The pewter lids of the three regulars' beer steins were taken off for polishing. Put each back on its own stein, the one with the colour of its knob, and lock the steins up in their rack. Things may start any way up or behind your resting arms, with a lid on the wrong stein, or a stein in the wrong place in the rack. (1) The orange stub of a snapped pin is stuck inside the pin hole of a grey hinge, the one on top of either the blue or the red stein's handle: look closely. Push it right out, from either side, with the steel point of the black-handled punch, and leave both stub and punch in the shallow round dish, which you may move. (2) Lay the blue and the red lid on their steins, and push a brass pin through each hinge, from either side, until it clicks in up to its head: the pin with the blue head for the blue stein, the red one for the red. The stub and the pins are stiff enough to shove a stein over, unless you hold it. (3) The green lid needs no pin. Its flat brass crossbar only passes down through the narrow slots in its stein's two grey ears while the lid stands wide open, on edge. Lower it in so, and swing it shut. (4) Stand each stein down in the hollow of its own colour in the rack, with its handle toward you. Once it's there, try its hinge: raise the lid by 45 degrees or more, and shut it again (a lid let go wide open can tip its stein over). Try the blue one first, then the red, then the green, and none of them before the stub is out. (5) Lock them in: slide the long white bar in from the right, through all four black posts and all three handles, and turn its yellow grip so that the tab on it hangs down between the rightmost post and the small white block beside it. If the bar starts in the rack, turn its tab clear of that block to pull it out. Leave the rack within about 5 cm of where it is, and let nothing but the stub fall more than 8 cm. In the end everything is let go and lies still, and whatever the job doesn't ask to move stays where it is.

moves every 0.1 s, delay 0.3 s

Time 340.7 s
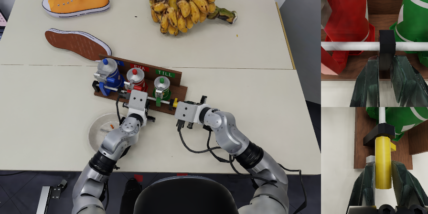C567 R516660319449568553523451584018e568634261 L487664327523553581596499474012e453641252

R501501498477500508500
R500501498477501508500
R501501498477501508500
R501501498477501508500
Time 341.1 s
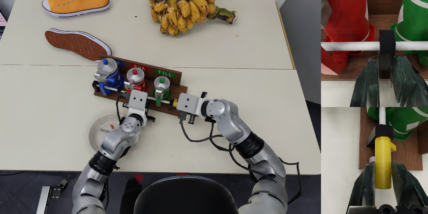C567 R516660319444575535524475594018e565630266 L487664327523553581596499474012e453641252

R501501498478501508500
R501501498478501507500
R501501498478500507500
R501501498477500508500
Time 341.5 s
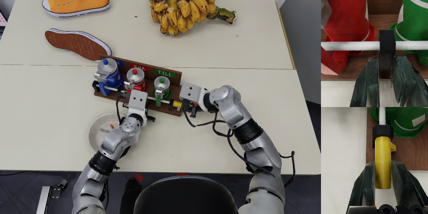C567 R516660319439577517525499597018e562627271 L487664327523553581597499474012e453641252

R501500498477501508500
R501500498478501508500
R501501498486501505500
R505501498493501502500
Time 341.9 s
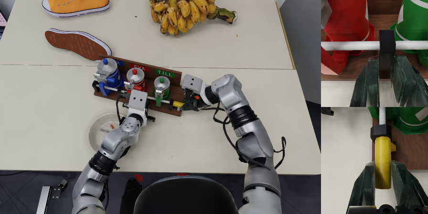C567 R516660318433574493524530592018e554620277 L487664327523553581597499474012e453641252

R503501499 L502500499
R502500500 L502500499
L502500499
L502500499
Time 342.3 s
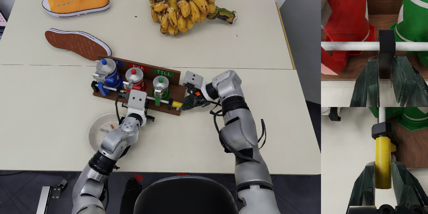C567 R516660318429569486523541588018e545614280 L486664327522553582597499475012e453641252

L502500499
hold
hold
hold
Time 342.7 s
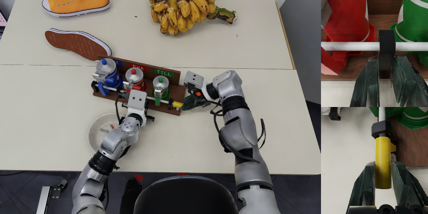C567 R516660318429569486523541588018e545614280 L486664327522553582597499475012e453641252

hold
R500500499500500500500 L501500500
R500501499500501499500 L500499500
R500501499500501499518 L500499500500500500523
R500501499501501500518 L500499500500500500523
R501500501502501500511 L498502500499499501517
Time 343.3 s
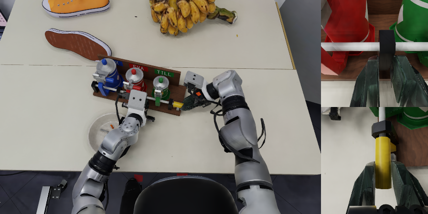C567 R516660318430570486524542588018e545614280 L486664327522553582597499475012e452641252

L495506499498498502500
L494506499498498502500
Re497498501 L495506499498498502500
R498498500e491494503 L496506499
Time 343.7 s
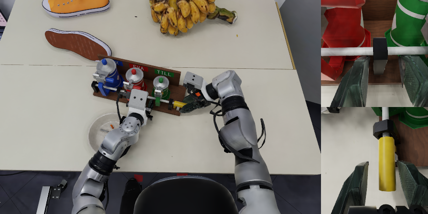C567 R516660317430570485524542588035e546615280 L488662328524551582596498473033e453641253

Re486492504 L496505499
Re486494503 L498503499
R501501498e486495503 L499502499
Re485496503 L499502500
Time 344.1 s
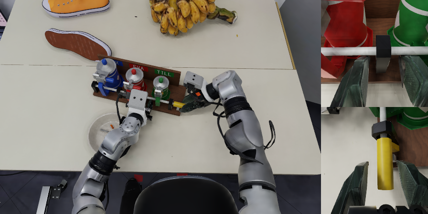C567 R516660318430570487524541588035e549616280 L487663328522552582597499474033e453641253

Re482496504
Re480497504
Re481498504
Re480499503
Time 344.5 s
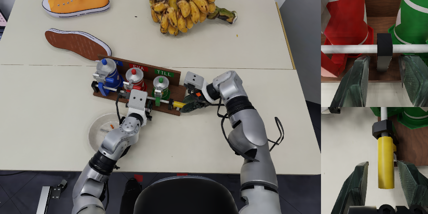C567 R516660317430570486524541588035e550615280 L486663328522553582597499475033e453641253

hold
hold
hold
hold
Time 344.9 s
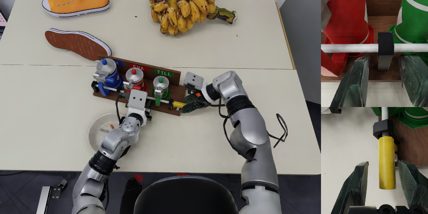C567 R516660317430570486524541588035e550614280 L486663327522553582597499475033e453641253

hold
hold
hold
L497494490
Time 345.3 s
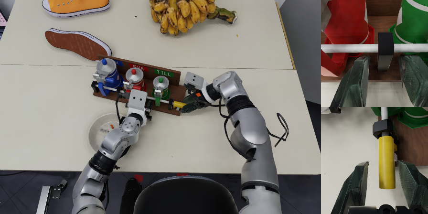C567 R516660317430570487524541588035e550614280 L486663328522553582597499475033e453641252

L494488480
L494476474
L494468475
L494460474
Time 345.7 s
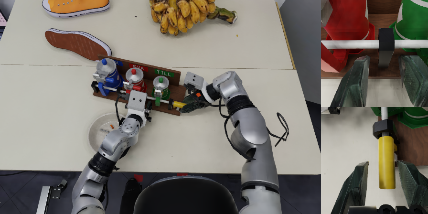C567 R516660317430570487524541588035e550614280 L485663324522554581597499475033e451641251

L493456472
L495469481
L498485490
L498496498
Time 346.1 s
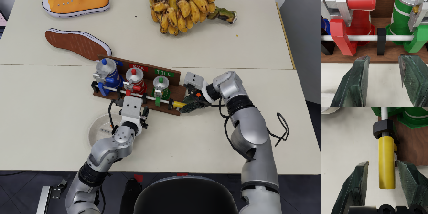C567 R516660317430570487524541588035e550614280 L483650315521553582597499476033e449641248

L499498500
hold
hold
hold
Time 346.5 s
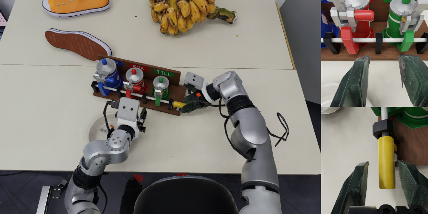C567 R516660317430570487524541588035e550614280 L483647313522553582597498475033e448641248

hold
R510491501500501500500
R520481502501502500500
R512480503503507503500
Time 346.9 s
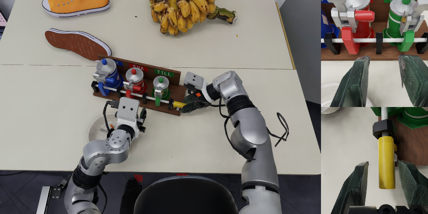C567 R516660317430570487524541588035e552613280 L483647313522553582597499474033e448640249

R497484503505512507500
R485489503506515510500
R481491503507516510500
R483488504508516510500
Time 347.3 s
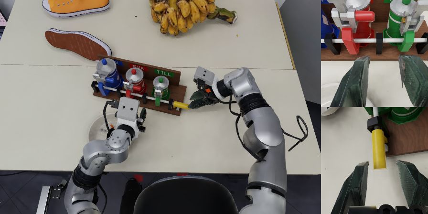C567 R523655320429570495531537587035e558611278 L483647313522553582597499474033e448640249

R487484505509517510500
R494481506509518509500
R498478507509518508500
R503475507509518507500
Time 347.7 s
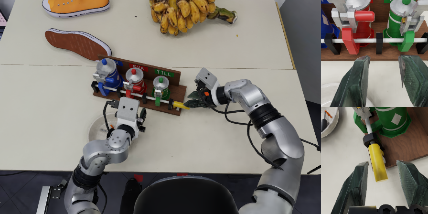C567 R519653322424562519548533581035e569614272 L483647313522553582597499474033e448640249

R506474507509519507500
R510472506509519507500
R513470507510519506500
R517469506511519505500
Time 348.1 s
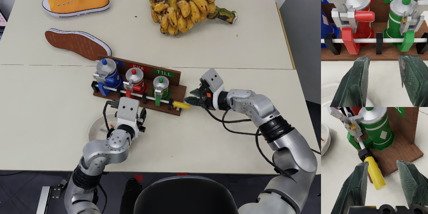C567 R522648324428555543564530570035e575616265 L483647313522553582597499474033e448640249

R520470504511519504500
R524471500511520503500
R527472497511520502500
R530474492512519501500e512501471
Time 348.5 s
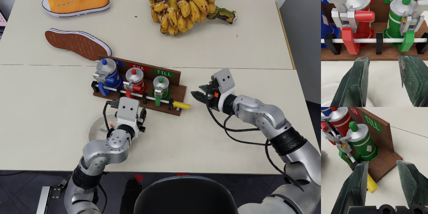C567 R529640326439547564579526556035e581616258 L483647313522553582597499474033e448640249

R532475489513518499500e511500468
R522478493511511499500
R524478493511510497500
R529483488511512496500
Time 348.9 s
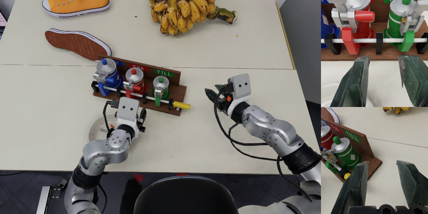C567 R540636323457541580590522537035e586615249 L483647313522553582597499474033e448640249

R529487486510511495500
R527481487512510495500
R529481486512510494500
R530483485511510493500
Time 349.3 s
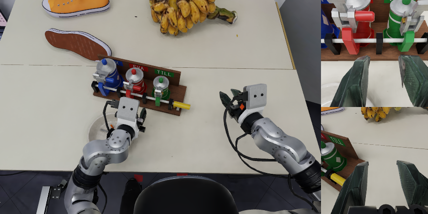C567 R550633319470536589595516526035e588612239 L483647313522553582597499474033e448640249

R518481492510506494500e499505481
R515483494509505495500e498508484
R515491492506505495500
R517495490505505494500
